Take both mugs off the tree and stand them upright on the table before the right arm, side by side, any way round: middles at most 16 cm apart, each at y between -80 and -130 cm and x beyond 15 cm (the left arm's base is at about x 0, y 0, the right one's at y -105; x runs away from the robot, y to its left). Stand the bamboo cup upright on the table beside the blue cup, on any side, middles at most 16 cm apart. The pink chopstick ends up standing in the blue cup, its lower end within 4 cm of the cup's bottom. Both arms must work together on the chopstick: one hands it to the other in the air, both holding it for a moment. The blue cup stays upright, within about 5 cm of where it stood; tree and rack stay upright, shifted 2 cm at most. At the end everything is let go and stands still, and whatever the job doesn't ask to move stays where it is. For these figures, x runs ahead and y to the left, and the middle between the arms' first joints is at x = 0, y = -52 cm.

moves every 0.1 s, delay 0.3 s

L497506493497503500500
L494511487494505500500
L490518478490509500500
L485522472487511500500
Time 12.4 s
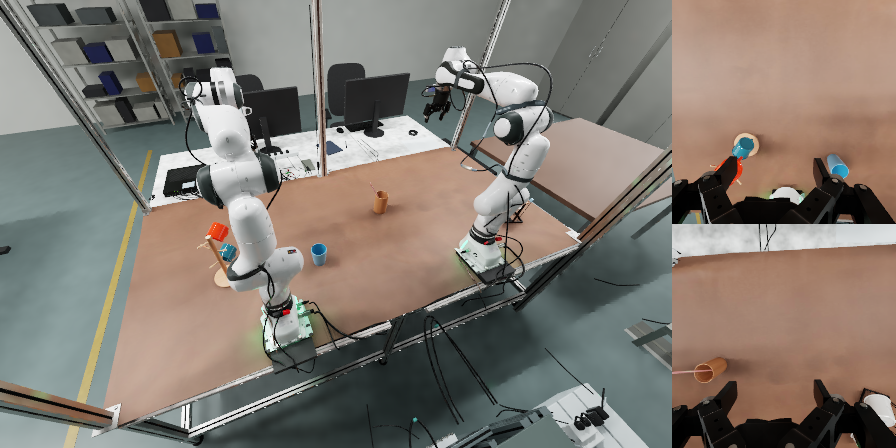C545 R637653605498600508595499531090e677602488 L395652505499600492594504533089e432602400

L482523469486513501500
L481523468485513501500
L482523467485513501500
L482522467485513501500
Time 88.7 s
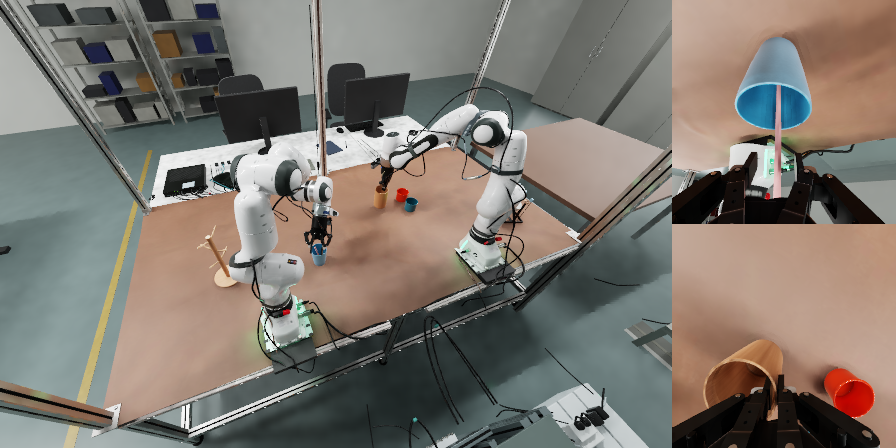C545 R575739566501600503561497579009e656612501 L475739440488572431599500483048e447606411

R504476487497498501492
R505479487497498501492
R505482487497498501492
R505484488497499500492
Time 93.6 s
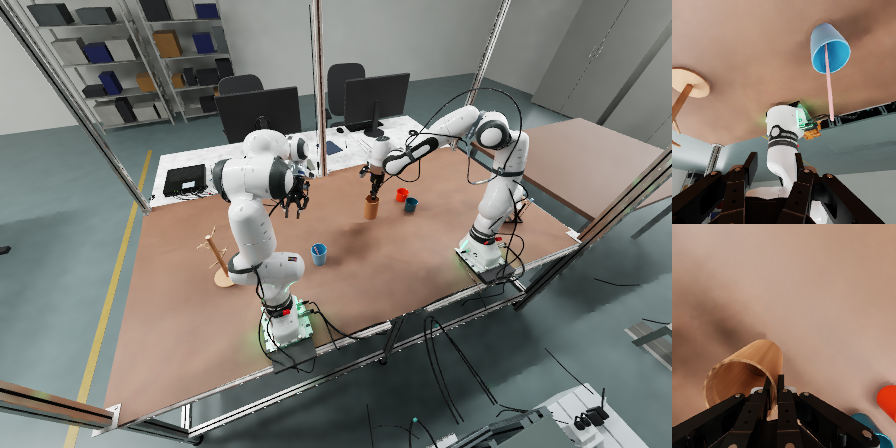C545 R553733534497600497542504591009e653611494 L447693457491570429599498485048e441602400

R479502485503496498492 L466462506502501501500
R478502483503496498492 L466461506503501501500
R476502481504496498492 L466461506503502501500
R480502485504497498492 L473469504502502501500
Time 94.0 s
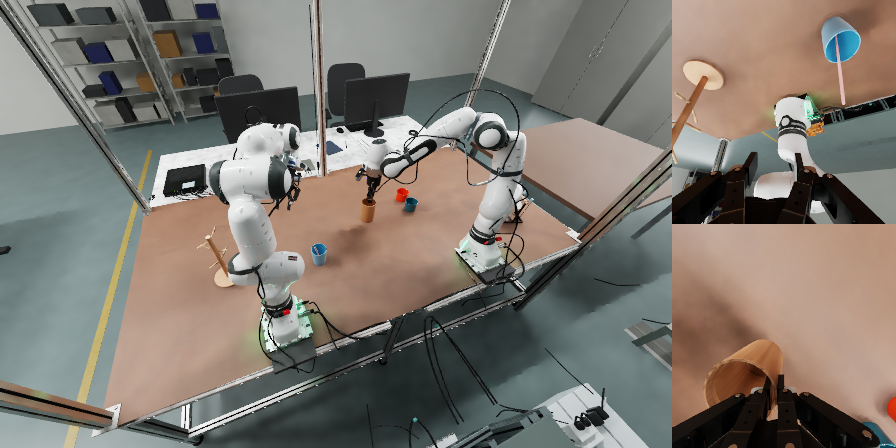C545 R547734528497600497537504593009e650612494 L439682459491570429599498485048e439602398

R478502483503497498492 L478475503502502501500
R477503481503496498492 L481479503
R474503478503495497492 L486486502
R472503475503495497492 L489491501
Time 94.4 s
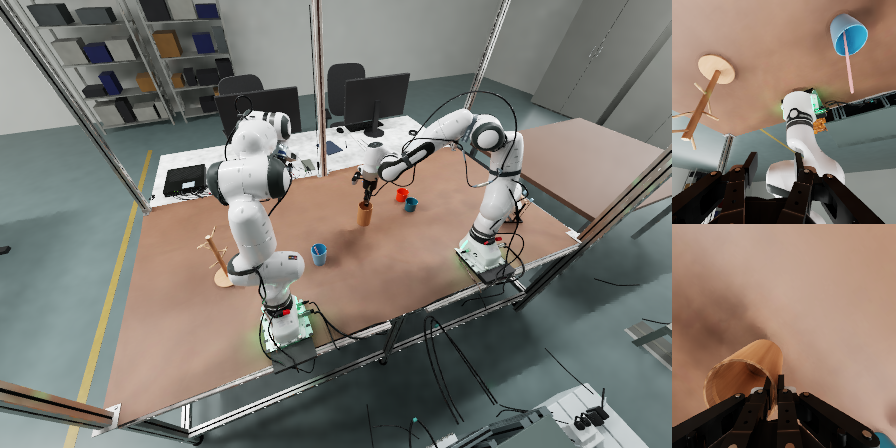C545 R542734521496600497532504594009e647613494 L431672461491571430599498485048e438602398

R471503474503495497492 L492496500
R471503475504494497492 L493498500
R471503476504494497492 L493498500
R471503475504495498492 L493498500
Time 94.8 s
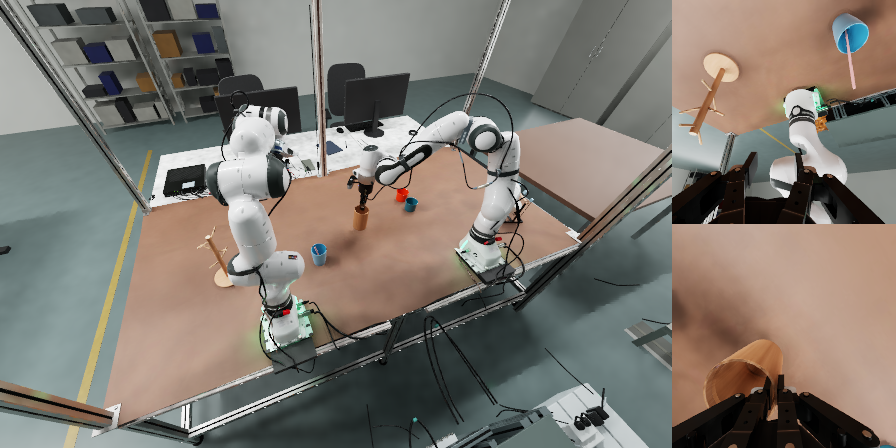C545 R536734514496600496527505596009e644615494 L429669461491571430599498485048e438602398

R471503475503495498492 L495498500
R471503475503495498492 L497499500
R471504476504495497492
R471504476504495497492
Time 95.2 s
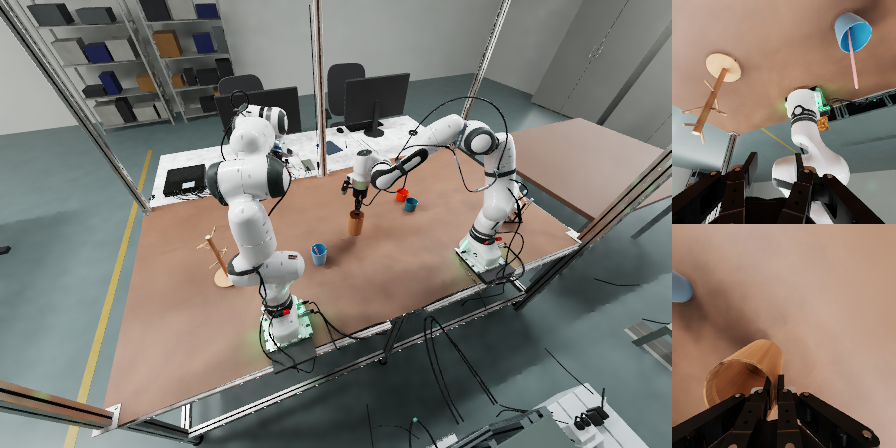C545 R527735504495600496520504598009e639618493 L428669461490571430599498484048e438602398

R470504475504495498492
R470504475504495498492
R470504475504495498492
R471504477504495498492
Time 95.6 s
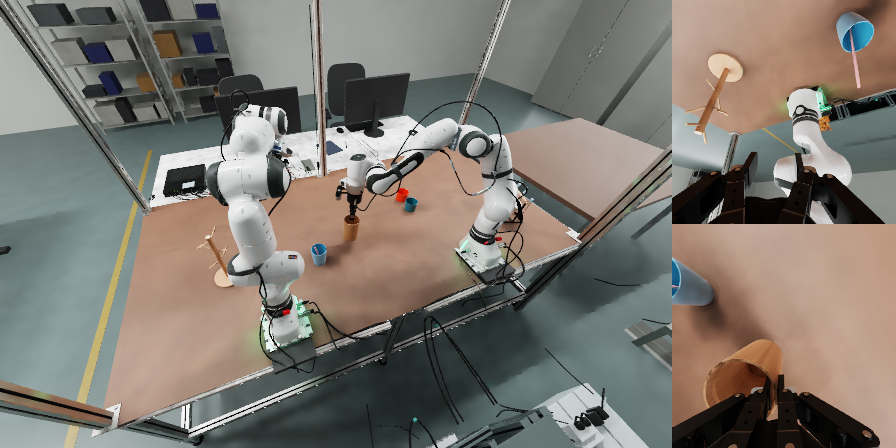C545 R519736494496600496512505599009e633623492 L427668461489571430599499483048e438602398

R477503484504497498492
R480503488504498498492
R482503491504498498492
R484502492504498498492
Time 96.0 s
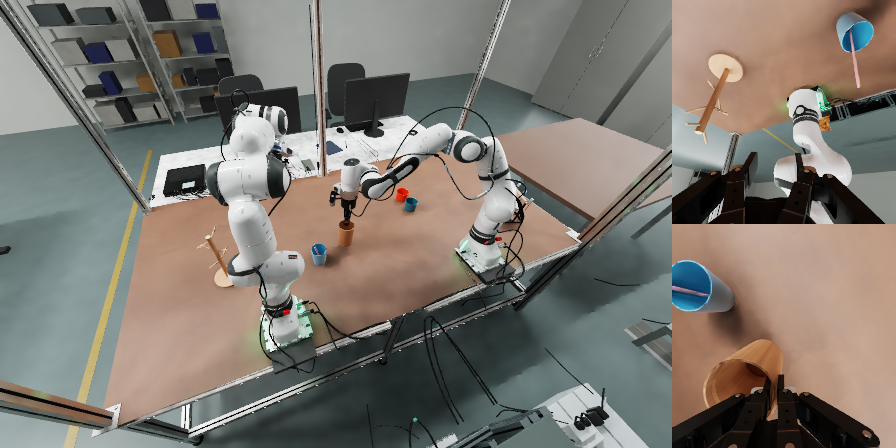C545 R511736485495600495506505600009e628627491 L427668461489571431599499483048e438602398

R485502492504498498492
R488502494505498498492
R490502496505499498492
R491502497505499498492
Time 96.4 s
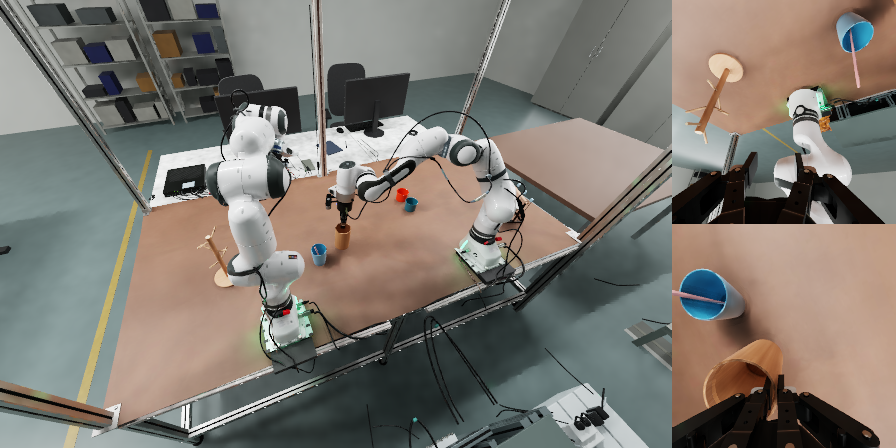C545 R507737481496600495503505600009e624631490 L427668461489571431599499483048e438602398

R491502497505499498492
R491502497505499498492
R491502497504499498492
R493502499504499498492
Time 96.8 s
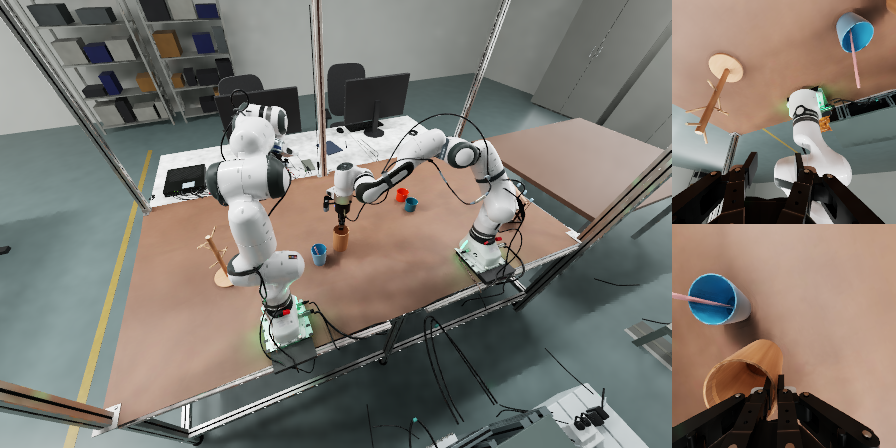C545 R505737479496600495501505600009e622633489 L427668461489571431599499483048e438602398

R495502502505500498492
R496501503505500499492
R497501504505500499492
R498501504505500499492
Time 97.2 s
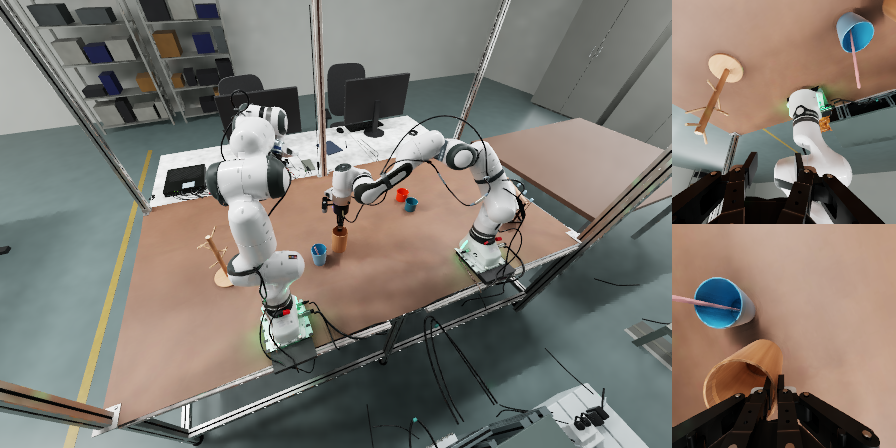C545 R504737477496600494501506600009e621634489 L427669461489571431599499483048e438602398

R498501504505500499492
R498501502504500498492
hold
hold
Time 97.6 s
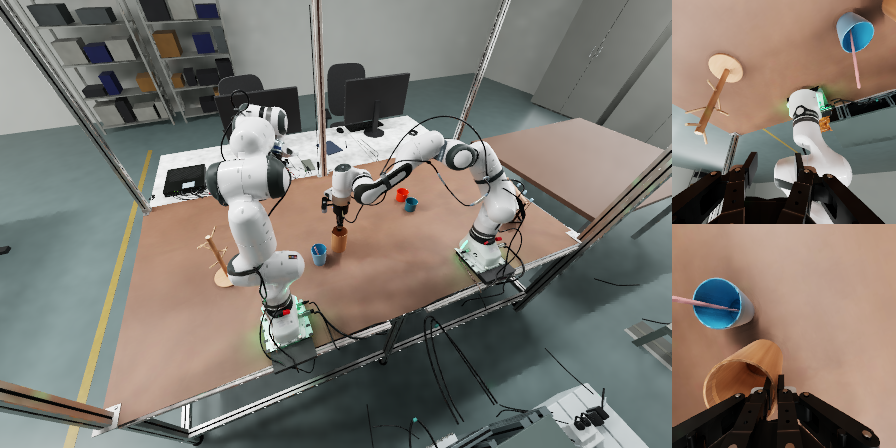C545 R503737478496600497500503600009e621635488 L427669461489571431599499483048e438602398

hold
hold
hold
R502499501
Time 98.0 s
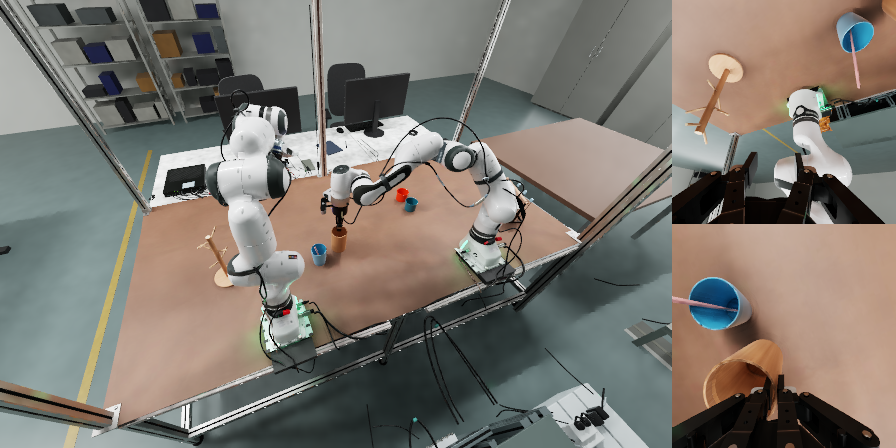C545 R503737478497600499500501600009e620636488 L427668461489571431599499483048e438602398

R502499501
R502499501
R502499501
R502507501
R502515501
R502523501
R501530499
R499531498
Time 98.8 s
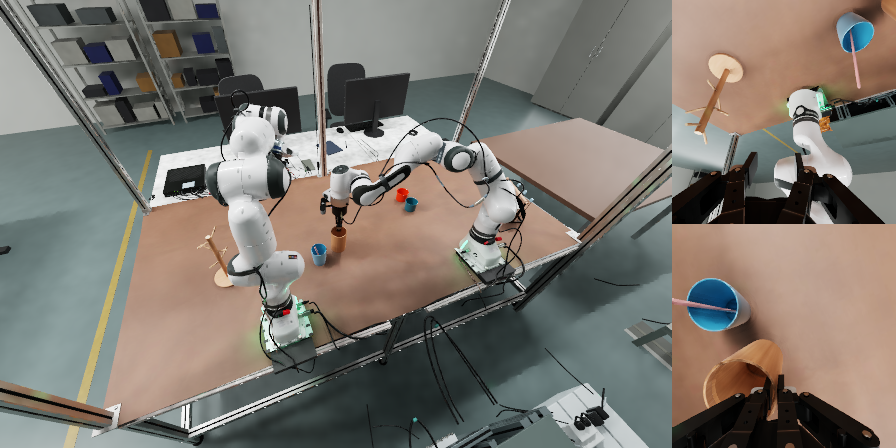C545 R503738479498600499500501600009e619637488 L427668461489571431599499483048e438602398

R498529498
R498520498
R498511498
R498504498
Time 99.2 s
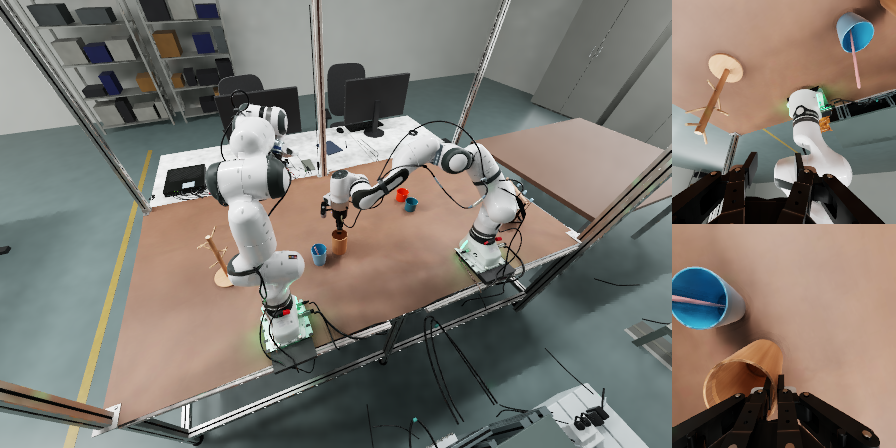C545 R504746479499600499500501600009e618639488 L427668461489571431599499483048e438602398

R498502498
R498502498500500503537
R499502498500500502537
R501502499500500501537
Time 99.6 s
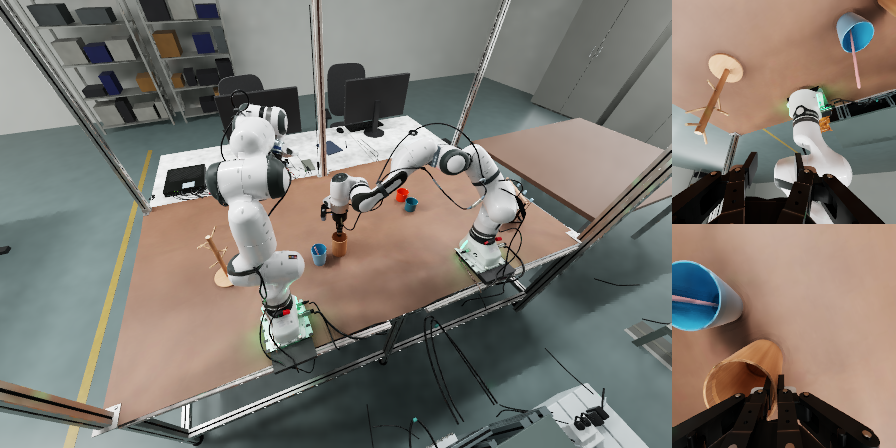C545 R503748479499600499500501600009e617640489 L427668461489571431599499483048e438602398

R503501500500500500526
R503490501500500500514
R502479501
R502460501
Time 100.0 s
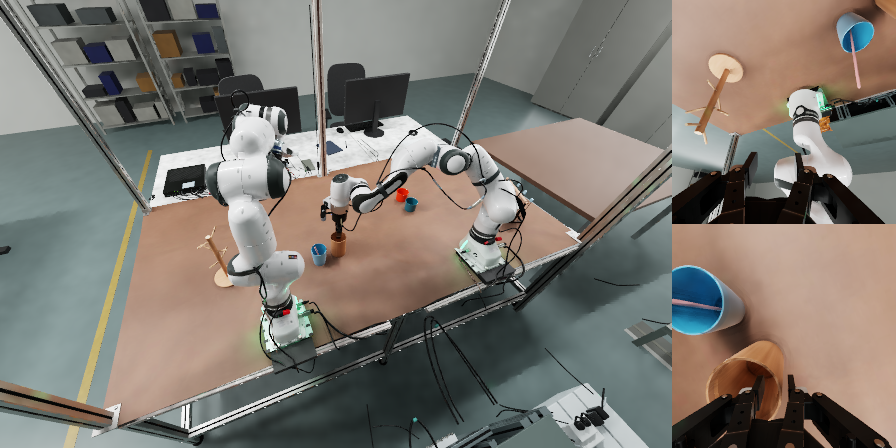C545 R503749478497600498500502600043e617640489 L427668461489571431599499483048e438602398

R504444500
R506438499
R507438497498500498500
R506450494496501497500
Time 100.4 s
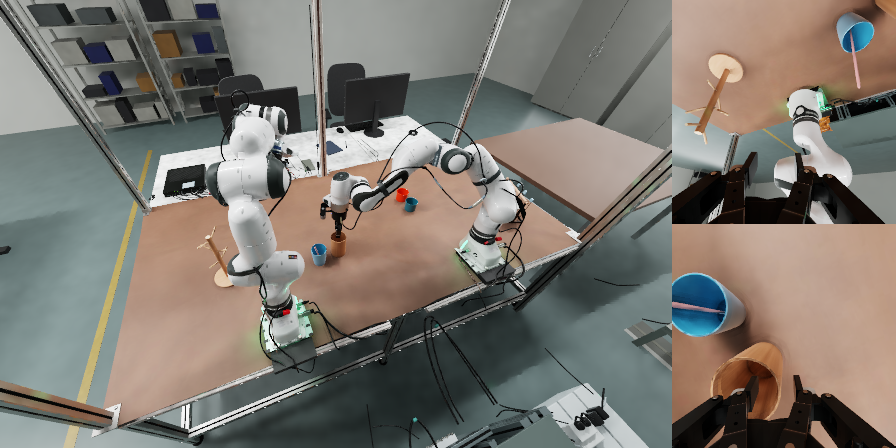C545 R501742479495600500500500600046e619637488 L427668461489571431599499483048e438602398

R506463494495500497500
R505479493495500497500
R504490493495500497500
R504495493494499497500
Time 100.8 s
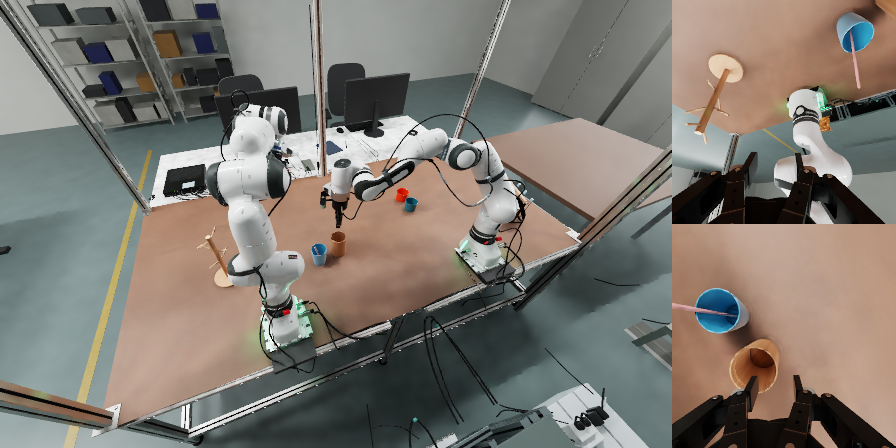C545 R502727480495600503501497600046e622632486 L427668461489571431599499483048e438602398

R504496493494499497500
R503496493494499497500
R503496493494499497500
R502496494495499498500
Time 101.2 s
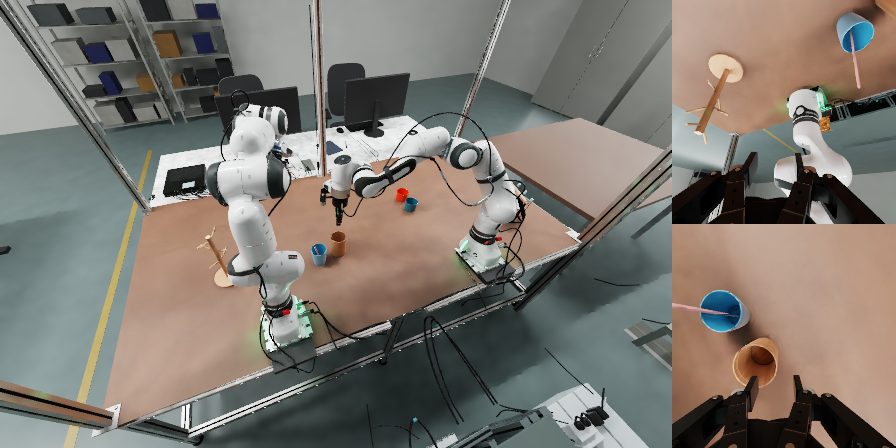C545 R502725480495600503501497600046e623631486 L427668461489571431599499483048e438602398

R500498497497499499500
R499500498
R498502499
R498503499
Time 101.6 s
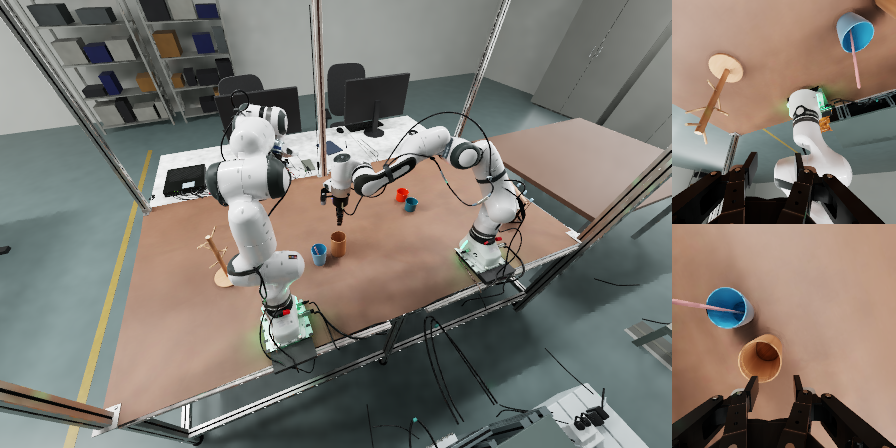C545 R503723479497600500501500600046e623631486 L427668461489571431599499483048e438602398

R498503499
R498502499
hold
hold
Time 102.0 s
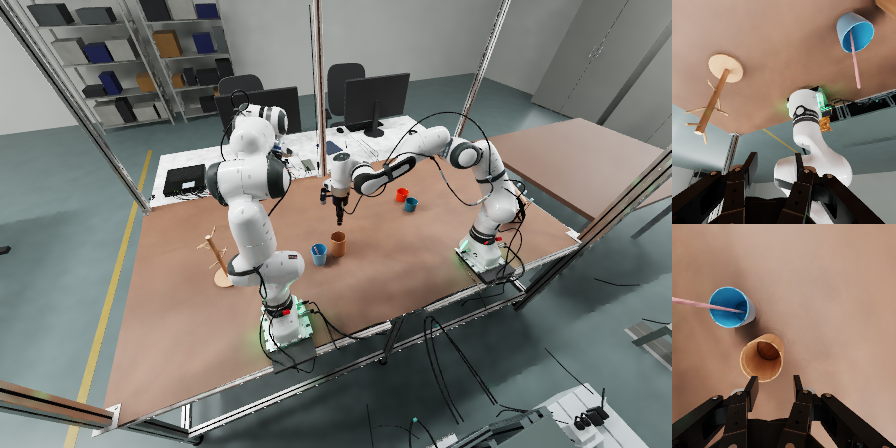C545 R503723478498600498500502600046e623631486 L427668461489571431599499483048e438602398

hold
hold
hold
hold
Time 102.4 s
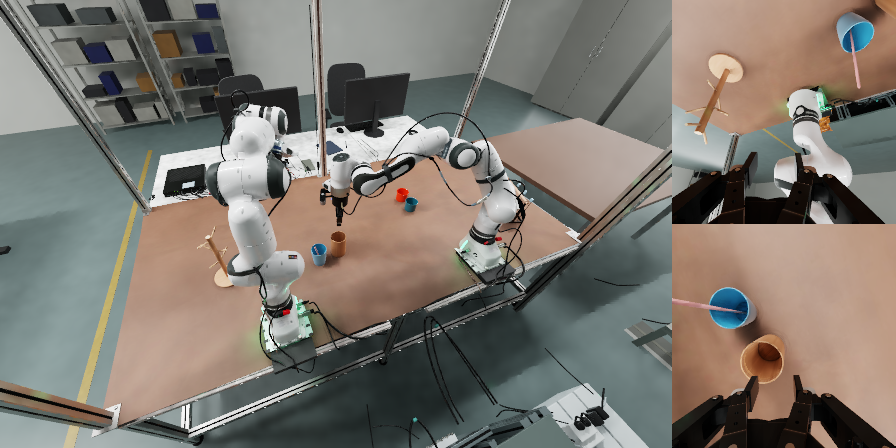C545 R503724478497600498500502600046e622632487 L427668461489571431599499483048e438602398

hold
hold
hold
hold
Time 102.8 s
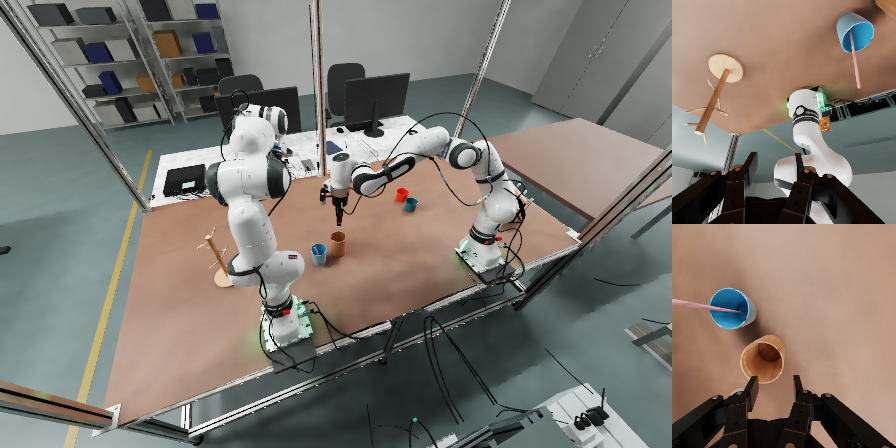C545 R503724478497600498500502600046e622632487 L427668461489571431599499483048e438602398

hold
hold
hold
R501500502
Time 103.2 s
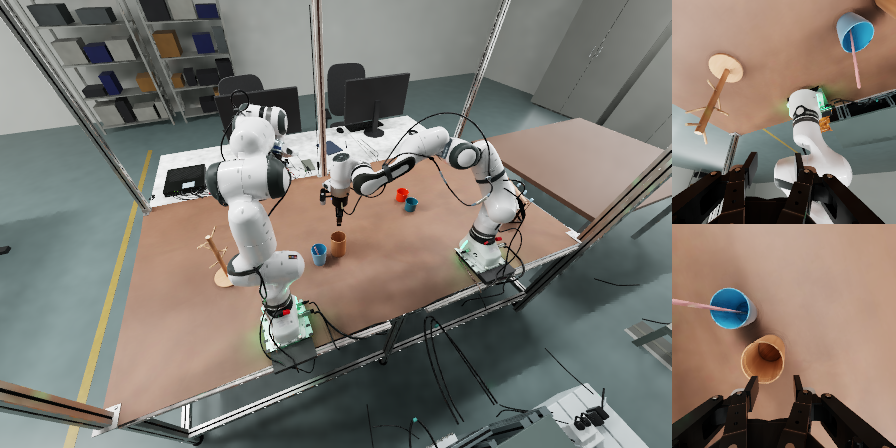C545 R503724478497600498500502600046e622632487 L427668461489571431599499483048e438602398

R501500502
R501500502
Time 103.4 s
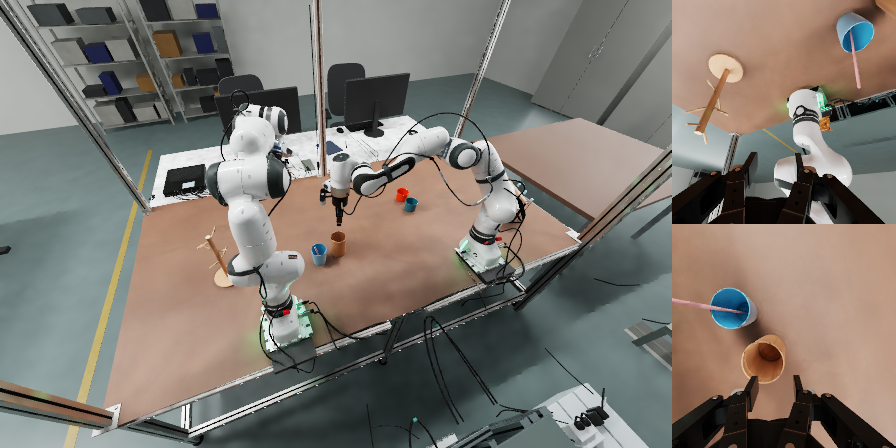C545 R503724478497600498500502600046e622632486 L427668461489571431599499483048e438602398

done
